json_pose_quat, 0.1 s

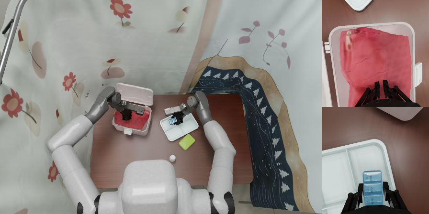R 484 -126 32, -12 42 -90, 97 26 0, 37. L 474 144 131, -8 -26 -96, -97 24 2, 7. Camera 30 -14 1355, 38 -2 -92, -3 -100 1
{"right": {"position": [0.484, -0.126, 0.032], "rotation": [0.177, -0.593, -0.774, -0.134], "gripper": 0.037}, "left": {"position": [0.474, 0.144, 0.131], "rotation": [0.112, 0.613, -0.778, 0.079], "gripper": 0.007}}

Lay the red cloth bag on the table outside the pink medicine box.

{"right": {"position": [0.484, -0.128, 0.025], "rotation": [0.174, -0.591, -0.777, -0.129], "gripper": 0.026}, "left": {"position": [0.453, 0.148, 0.196], "rotation": [0.096, 0.620, -0.775, 0.077], "gripper": 0.000}}
